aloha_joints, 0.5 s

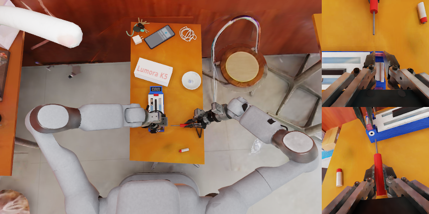R joints 45 30 -116 94 66 10 -50, 371 -158 44, -13 75 -65, 98 0 -20, 16. L joints -52 -69 105 -111 -85 21 11, 360 -41 59, 0 -42 -91, -100 0 0, 15. Camera 118 -30 1391, 25 0 -97, -1 -100 0
[-0.913, -1.205, 1.837, -1.940, -1.484, 0.375, 0.192, 0.17, 0.781, 0.527, -2.019, 1.641, 1.149, 0.176, -0.874, 0.18]

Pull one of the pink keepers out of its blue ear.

[-0.953, -1.192, 1.823, -1.956, -1.500, 0.393, 0.214, 0.00, 0.781, 0.527, -2.019, 1.641, 1.149, 0.176, -0.874, 0.00]
